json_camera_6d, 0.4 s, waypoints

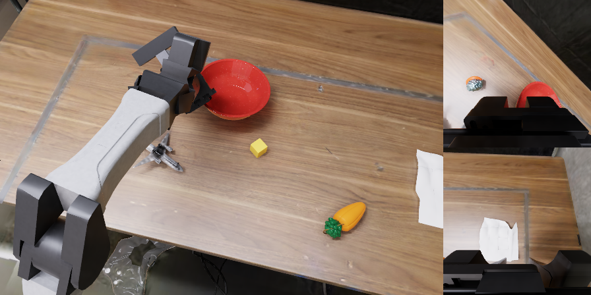R 554 98 660, 11 -10 99, 98 17 -9, 50. L -44 -108 810, 3 -29 96, 85 -50 -17, 6. Camera 751, 0 -46 -89
{"right": {"position": [0.554, 0.098, 0.660], "rotation": [0.163, -0.979, -0.118, 0.981, 0.174, -0.090], "gripper": 0.050}, "left": {"position": [-0.044, -0.108, 0.810], "rotation": [-0.529, -0.817, -0.231, 0.848, -0.500, -0.174], "gripper": 0.006}}

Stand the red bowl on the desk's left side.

{"right": {"position": [0.554, 0.098, 0.660], "rotation": [0.163, -0.979, -0.119, 0.981, 0.174, -0.090], "gripper": 0.050}, "left": {"position": [-0.089, -0.130, 0.744], "rotation": [-0.531, -0.805, -0.266, 0.845, -0.476, -0.245], "gripper": 0.000}}
